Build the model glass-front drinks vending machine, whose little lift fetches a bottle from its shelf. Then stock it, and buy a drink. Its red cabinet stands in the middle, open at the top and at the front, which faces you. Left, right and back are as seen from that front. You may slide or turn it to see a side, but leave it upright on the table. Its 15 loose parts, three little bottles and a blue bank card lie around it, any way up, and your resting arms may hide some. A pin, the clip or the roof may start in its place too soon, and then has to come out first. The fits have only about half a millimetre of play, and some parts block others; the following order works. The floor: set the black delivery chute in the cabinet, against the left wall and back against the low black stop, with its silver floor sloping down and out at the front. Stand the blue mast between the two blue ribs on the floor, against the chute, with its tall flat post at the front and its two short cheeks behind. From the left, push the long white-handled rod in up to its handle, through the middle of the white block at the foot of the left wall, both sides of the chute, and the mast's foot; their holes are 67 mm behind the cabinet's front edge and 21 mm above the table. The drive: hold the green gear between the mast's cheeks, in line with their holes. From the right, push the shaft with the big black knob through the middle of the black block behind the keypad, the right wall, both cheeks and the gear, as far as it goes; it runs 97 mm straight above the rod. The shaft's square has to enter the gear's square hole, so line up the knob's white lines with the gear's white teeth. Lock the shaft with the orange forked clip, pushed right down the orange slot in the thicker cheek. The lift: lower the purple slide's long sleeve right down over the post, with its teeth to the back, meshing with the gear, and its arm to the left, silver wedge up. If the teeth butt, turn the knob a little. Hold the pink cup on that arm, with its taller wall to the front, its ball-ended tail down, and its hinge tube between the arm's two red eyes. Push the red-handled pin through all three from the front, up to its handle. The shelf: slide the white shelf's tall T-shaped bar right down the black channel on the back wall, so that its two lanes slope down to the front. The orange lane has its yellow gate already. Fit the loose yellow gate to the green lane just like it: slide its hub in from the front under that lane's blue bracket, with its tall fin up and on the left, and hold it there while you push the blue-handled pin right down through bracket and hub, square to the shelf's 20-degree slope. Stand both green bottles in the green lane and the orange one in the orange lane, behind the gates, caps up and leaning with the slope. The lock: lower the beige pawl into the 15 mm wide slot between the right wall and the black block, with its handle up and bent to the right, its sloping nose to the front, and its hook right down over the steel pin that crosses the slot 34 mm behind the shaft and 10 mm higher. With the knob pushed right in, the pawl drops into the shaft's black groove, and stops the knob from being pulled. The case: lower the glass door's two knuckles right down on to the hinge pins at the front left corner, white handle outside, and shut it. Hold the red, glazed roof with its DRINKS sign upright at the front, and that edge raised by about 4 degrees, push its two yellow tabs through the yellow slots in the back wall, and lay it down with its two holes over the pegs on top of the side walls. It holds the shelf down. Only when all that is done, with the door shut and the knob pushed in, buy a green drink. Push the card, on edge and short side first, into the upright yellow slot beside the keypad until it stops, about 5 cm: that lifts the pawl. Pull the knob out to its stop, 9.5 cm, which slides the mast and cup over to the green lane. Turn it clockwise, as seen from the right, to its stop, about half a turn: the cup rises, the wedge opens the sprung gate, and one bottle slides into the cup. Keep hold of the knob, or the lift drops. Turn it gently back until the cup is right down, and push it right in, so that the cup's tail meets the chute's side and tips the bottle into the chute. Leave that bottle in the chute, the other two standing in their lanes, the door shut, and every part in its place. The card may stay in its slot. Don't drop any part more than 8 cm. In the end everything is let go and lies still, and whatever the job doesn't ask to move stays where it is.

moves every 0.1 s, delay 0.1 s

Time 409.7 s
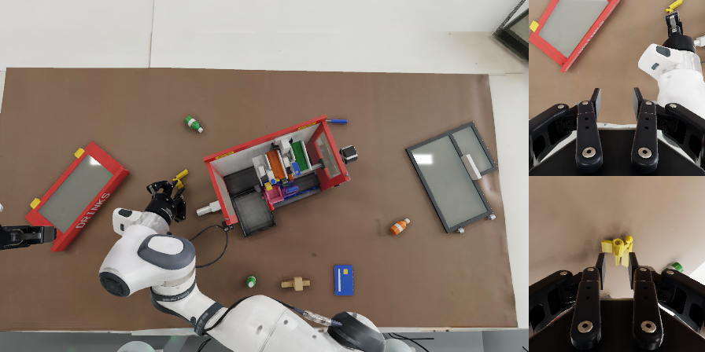C582 R436714272511577563449450570027e533645175 L394639240500600499600500506041e373588124

R501502503
hold
hold
hold
R500501501501502502473
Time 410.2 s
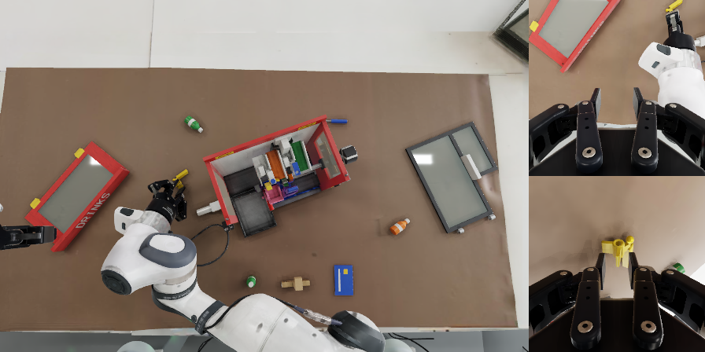C582 R436715272511577563449450570027e533646175 L394639240500600499600500506041e373588124

R500501501501501502473
R500501501501501501474
R501501500500501501490
hold
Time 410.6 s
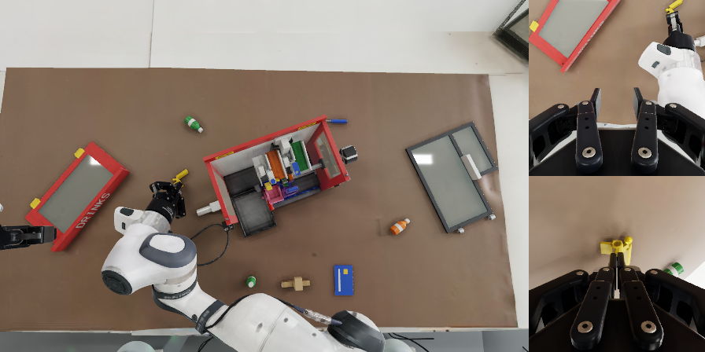C582 R436715272511577563450449570004e533646175 L394639240500600499600500506041e373588124

hold
hold
hold
hold
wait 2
